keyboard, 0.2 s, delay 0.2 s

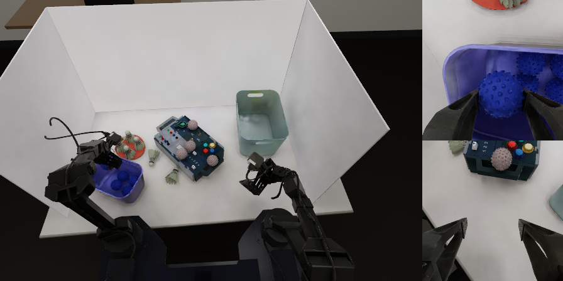R 148 854 392, -53 77 37, 57 0 82, 70. L -472 915 472, -22 97 9, 90 24 -36, 48. Camera 1054, 0 83 55, 100 0 0

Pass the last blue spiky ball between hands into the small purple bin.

L> a4 f16 w1 x12
